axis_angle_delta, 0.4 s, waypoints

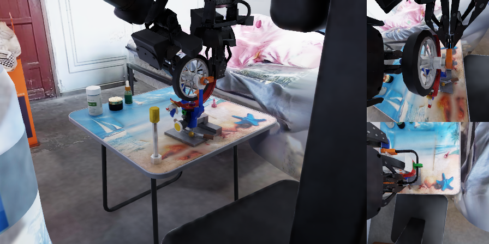R 291 -47 202, 0 0 -100, -100 0 0, 5. L 424 16 199, 29 -48 -83, -1 87 -50, 20. Camera -349 657 461, 69 -61 -40, -66 -75 0

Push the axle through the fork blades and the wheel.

right position: 0.0 0.0 0.0; rotation: -0.47 -0.75 -0.47 0.1; gripper: 0.0
left position: -0.6 0.0 -0.1; rotation: -0.19 0.40 -0.90 0.2; gripper: 0.0
